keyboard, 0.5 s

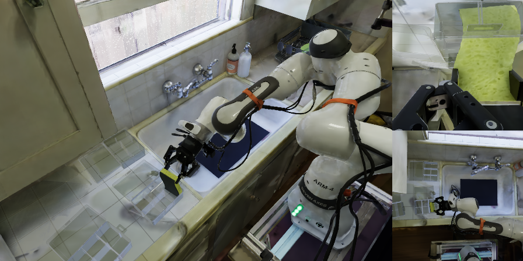R -94 771 502, -57 49 -66, 75 -2 -67, 61. Camera 868, 0 73 69, 100 0 0

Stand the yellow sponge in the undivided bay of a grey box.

> f5 x39
